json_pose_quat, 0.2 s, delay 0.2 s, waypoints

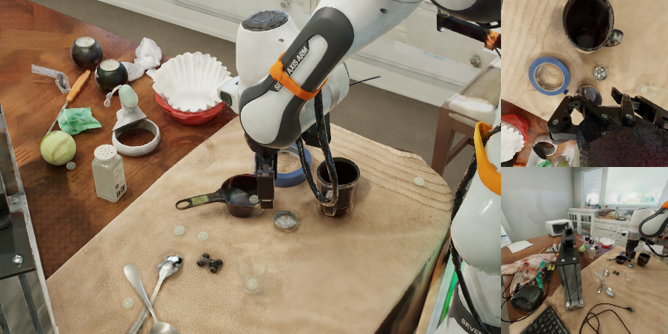R 407 -146 63, -3 1 -100, -34 94 2, 68. Camera 38 814 1084, 28 -67 -68, -92 -38 0
{"arm": {"position": [0.407, -0.146, 0.063], "rotation": [0.015, 0.172, -0.985, -0.005], "gripper": 0.068}}

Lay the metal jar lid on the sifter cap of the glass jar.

{"arm": {"position": [0.370, -0.143, 0.065], "rotation": [0.002, 0.193, -0.981, -0.002], "gripper": 0.067}}
